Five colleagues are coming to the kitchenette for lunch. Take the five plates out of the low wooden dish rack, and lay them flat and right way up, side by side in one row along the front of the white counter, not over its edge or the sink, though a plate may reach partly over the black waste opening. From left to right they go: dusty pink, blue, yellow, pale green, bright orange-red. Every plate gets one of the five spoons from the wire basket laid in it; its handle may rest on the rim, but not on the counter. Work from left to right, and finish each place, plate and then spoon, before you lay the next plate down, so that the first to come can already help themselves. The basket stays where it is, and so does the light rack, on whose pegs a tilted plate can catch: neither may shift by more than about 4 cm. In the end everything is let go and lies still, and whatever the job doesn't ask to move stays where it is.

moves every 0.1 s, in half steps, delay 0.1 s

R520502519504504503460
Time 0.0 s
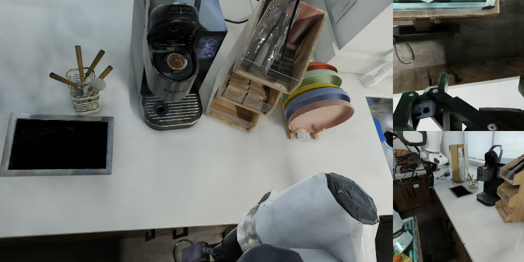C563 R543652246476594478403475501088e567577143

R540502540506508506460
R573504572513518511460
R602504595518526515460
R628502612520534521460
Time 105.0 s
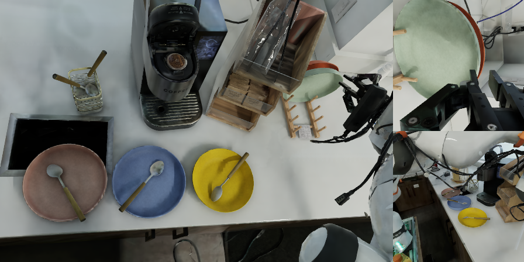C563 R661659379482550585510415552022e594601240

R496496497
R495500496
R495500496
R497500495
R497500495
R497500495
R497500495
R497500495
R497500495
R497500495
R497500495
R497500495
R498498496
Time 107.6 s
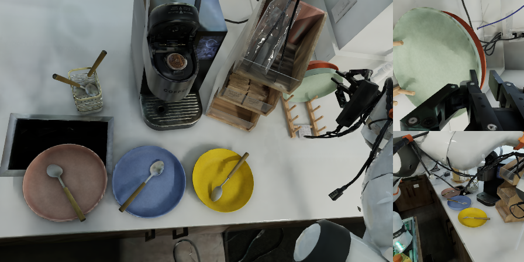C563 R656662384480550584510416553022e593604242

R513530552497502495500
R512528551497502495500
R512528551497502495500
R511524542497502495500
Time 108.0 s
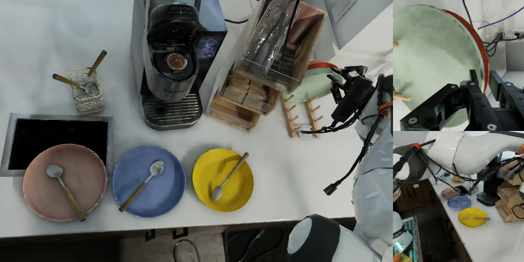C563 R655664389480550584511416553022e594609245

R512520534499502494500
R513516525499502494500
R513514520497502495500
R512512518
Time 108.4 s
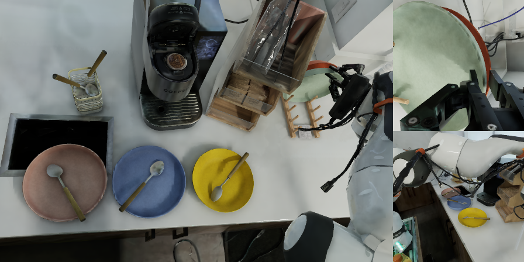C563 R655666391480550584510416553022e595613247

R512512518
R510508518499502494478
R508500514500500496478
R506494511501500497481
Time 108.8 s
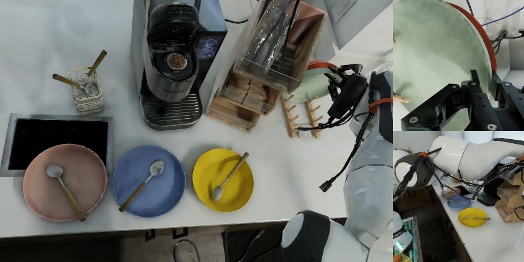C563 R656667392481551584510416553015e595615248

R504502503499500498491
R502506499497500499492
R500506496497500499492
R500508496498500501492
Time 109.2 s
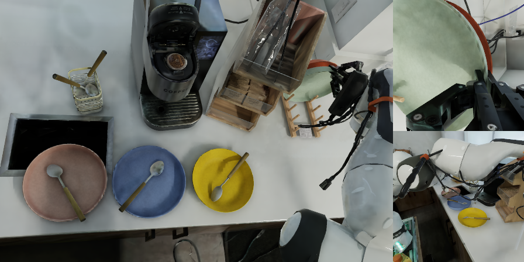C563 R657666394482551584509416553008e595616249

R499508494
R501508493
R499508494
R501502477511500503492
R503498460525500504492
R505492447534500504492
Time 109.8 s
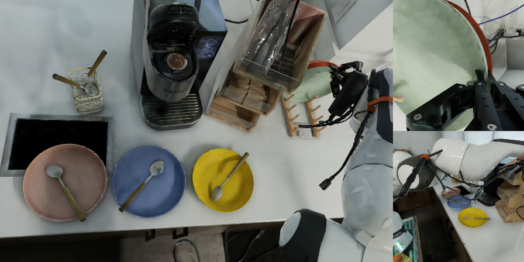C563 R657667394482549585509415551008e596616248

R502484437536500503493
R497468440528500501493
R488456449521498500493
R482428462513498499493
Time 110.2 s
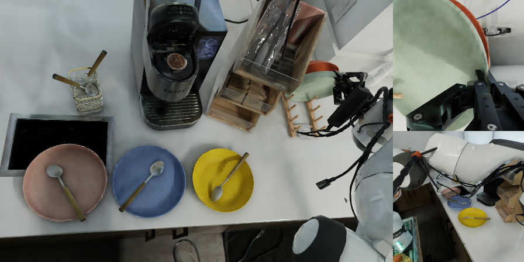C563 R660666388482536592512408538007e598611244

R478398473511496499493
R477374474511496499493
R476362470511496499493
R476388470510496501493
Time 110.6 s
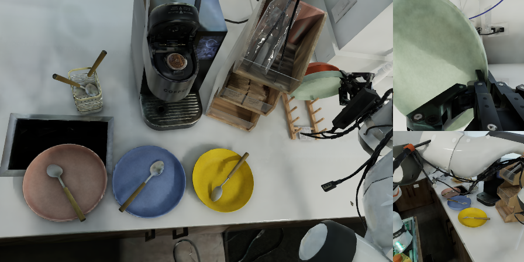C563 R661659386483535592511408537007e597607242

R475420475508496502493
R474446478505494502493
R475460484505494502493
R476462486505494502493
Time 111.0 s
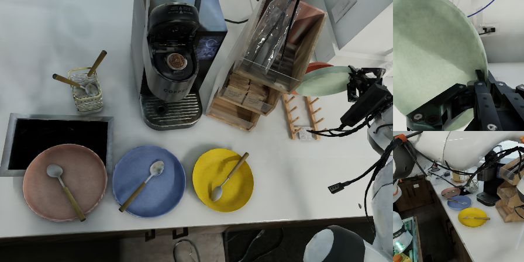C563 R661652385483534593511407536007e596602239

R477458487505494502493
R480456488505496502493
R485464490505496502493
R492478493
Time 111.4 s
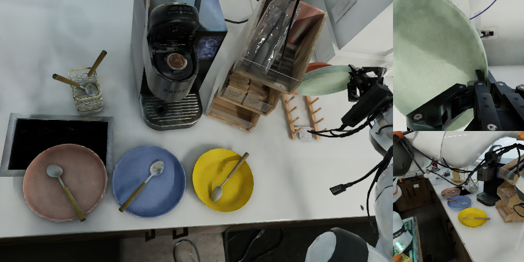C563 R658648383481533593511407535007e595600238

R496492497
hold
R502508504
R503506505
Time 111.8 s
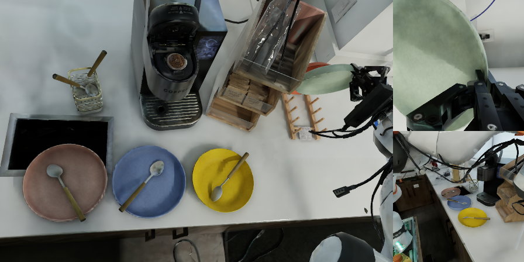C563 R657646382480532593512407535007e595598237

R504502507
R506498506
R506498506
R506498506
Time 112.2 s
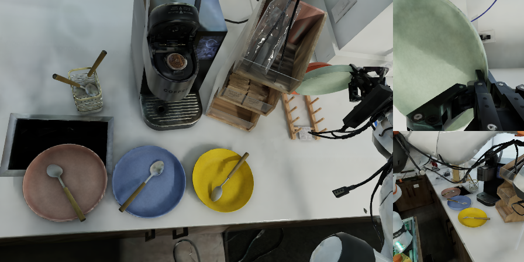C563 R657647382480532593511407535007e595598236

R506498506
R504498507
R504500507
R504500507
R504500507
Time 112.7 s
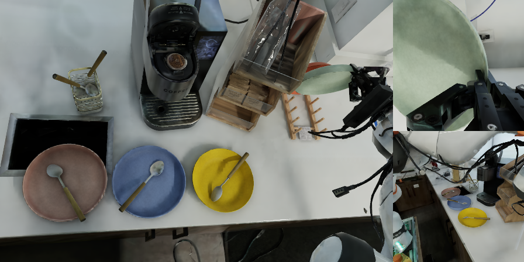C563 R657647382480531593512407534007e595598237

R503502505
R502502504
hold
hold
